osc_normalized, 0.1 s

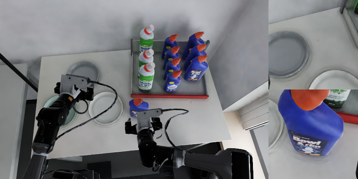R 209 -33 182, 66 5 -75, 7 -100 0, 93. L 348 202 275, 76 -21 -62, -26 -97 0, 92. Camera 18 12 974, 39 -3 -92, -8 -100 0

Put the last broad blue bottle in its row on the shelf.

[0.048, 0.007, 0.000, 0.001, 0.000, 0.015, -1.00, 0.000, 0.000, 0.000, 0.000, 0.000, 0.000, -1.00]
